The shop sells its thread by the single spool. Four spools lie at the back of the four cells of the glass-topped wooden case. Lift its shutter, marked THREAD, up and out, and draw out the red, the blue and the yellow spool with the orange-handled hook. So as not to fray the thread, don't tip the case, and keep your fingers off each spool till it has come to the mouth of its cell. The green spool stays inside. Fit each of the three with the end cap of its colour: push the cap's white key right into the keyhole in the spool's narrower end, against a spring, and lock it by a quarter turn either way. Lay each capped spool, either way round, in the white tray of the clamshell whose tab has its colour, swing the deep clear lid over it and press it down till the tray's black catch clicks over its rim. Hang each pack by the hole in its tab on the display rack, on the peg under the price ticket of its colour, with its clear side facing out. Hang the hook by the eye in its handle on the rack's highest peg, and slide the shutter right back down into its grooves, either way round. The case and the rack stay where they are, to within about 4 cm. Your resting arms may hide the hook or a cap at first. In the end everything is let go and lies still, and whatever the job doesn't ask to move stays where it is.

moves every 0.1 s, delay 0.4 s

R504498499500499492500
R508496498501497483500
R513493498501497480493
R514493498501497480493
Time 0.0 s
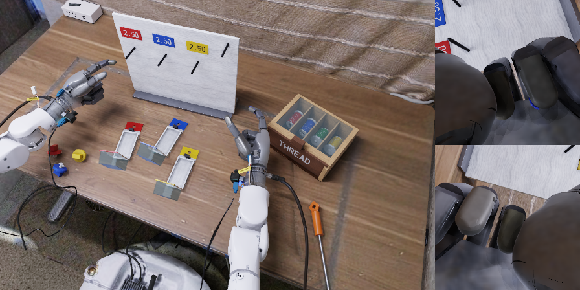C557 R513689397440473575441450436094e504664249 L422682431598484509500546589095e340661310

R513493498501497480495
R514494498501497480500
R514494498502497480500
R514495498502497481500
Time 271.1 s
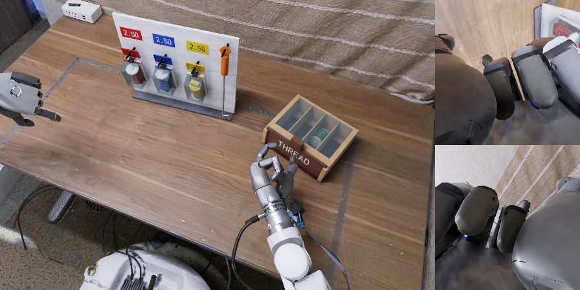C557 R543689369556500583581523445044e537632243 L385679386491594533596500528043e304621312

hold
hold
hold
hold
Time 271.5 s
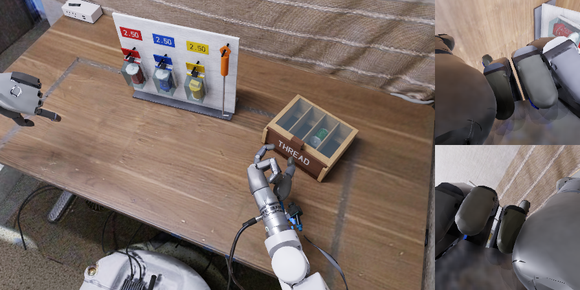C557 R542688367556500583581523445044e537631242 L385679386491594533596500528043e304621312

hold
hold
hold
hold
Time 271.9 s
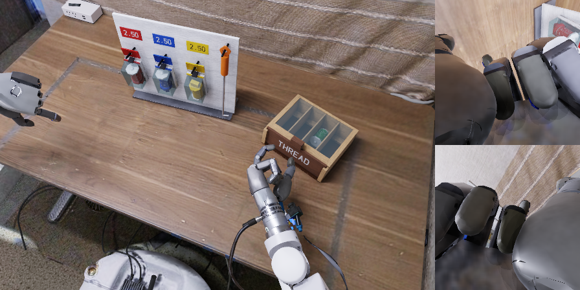C557 R542689367556500583581523445044e537631242 L385679386491594533596500528043e304621312

hold
hold
hold
hold
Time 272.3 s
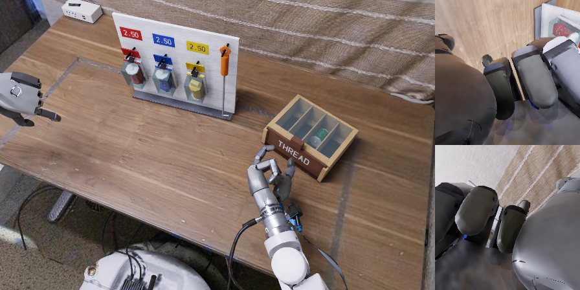C557 R542689367556501583580523445044e537631241 L385679386491594533596500528043e304621312

hold
hold
hold
hold
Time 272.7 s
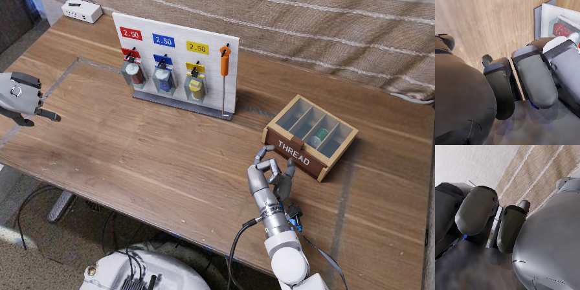C557 R542689367556501583580523445044e537631241 L385679386491594533596500528043e304621312

done
